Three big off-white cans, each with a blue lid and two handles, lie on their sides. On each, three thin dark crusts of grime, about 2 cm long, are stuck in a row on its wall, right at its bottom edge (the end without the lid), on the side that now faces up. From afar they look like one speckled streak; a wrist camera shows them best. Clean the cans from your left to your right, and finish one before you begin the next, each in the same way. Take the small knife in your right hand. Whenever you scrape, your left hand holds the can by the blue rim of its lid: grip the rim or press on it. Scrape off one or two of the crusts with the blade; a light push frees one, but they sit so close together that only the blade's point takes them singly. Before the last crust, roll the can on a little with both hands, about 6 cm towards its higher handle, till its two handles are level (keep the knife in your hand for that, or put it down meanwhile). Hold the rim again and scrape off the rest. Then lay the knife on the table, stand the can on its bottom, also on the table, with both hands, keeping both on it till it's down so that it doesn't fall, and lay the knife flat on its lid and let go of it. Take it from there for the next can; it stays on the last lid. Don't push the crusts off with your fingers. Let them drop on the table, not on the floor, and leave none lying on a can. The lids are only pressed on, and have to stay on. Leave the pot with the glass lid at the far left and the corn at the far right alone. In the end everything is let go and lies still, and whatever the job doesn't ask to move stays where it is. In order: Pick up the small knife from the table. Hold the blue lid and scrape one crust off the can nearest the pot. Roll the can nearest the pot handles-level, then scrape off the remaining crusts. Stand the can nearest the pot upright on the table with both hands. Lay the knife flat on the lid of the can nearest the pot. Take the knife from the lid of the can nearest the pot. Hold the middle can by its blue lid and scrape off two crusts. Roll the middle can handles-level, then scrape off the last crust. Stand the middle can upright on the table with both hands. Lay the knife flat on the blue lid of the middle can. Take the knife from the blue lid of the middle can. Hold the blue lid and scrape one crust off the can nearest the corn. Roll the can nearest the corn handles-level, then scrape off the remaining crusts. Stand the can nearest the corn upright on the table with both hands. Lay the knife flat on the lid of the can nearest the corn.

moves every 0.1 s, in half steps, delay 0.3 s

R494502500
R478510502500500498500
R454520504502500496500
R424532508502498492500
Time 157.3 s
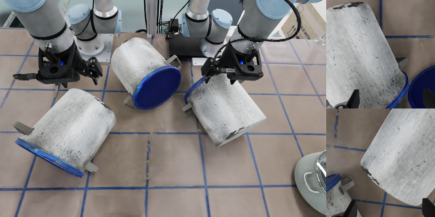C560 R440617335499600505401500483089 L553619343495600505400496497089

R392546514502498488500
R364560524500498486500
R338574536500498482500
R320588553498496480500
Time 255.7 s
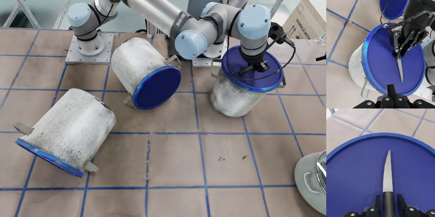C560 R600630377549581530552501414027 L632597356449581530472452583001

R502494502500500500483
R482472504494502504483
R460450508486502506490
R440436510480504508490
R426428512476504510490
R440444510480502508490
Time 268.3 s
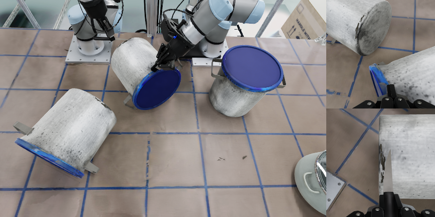C560 R452627406520597509557496418017 L496629366436575483479505598001

R480504530 L502504500
R482492524 L502504500
R486478520 L502504500
R488478504 L502504500
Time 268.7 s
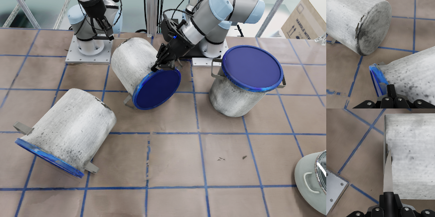C560 R450628409520598509557496418017 L496629366436575483479505598001

R492480490 L502504500
R494488478 L502504500
R494494470 L502504500
R494500464 L502504500
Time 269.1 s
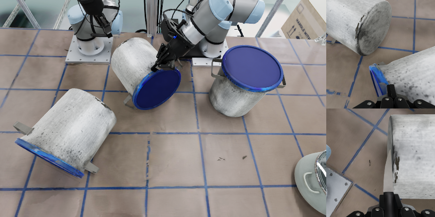C560 R448627411520597509557496418017 L496629366436575483479505598001

R494502460 L502504500
R496502460 L502504500
R496504460 L502504500
R498508468 L502504500
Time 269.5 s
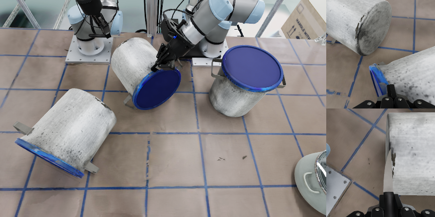C560 R447626408520597509557496418017 L496629366436575483479505598001

R500514476 L502504500
R498516488 L502504500
R496518500 L502504500
R490516512 L502504500
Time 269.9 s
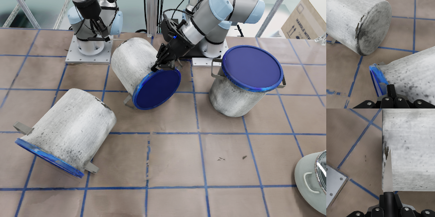C560 R447626404520597509557496418017 L496629366436575483479505598001

R486512520 L502504500
R484508526 L502504500
R482506528 L502504500
R482500528 L502504500
